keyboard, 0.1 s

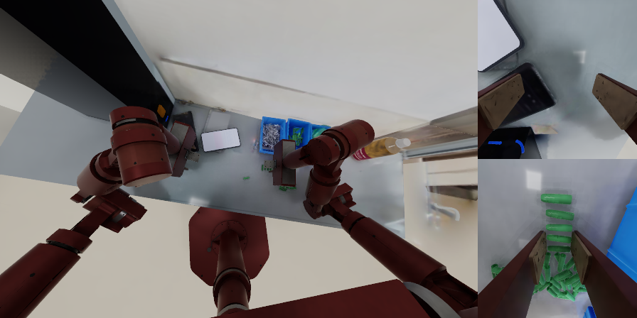R 184 519 61, 0 100 -1, 8 1 100, 25. L -138 485 91, 0 100 0, -28 0 -96, 74. Base. Head -8 80. Camera 531, 9 98 18, 100 -9 0

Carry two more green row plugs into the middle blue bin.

R> x6
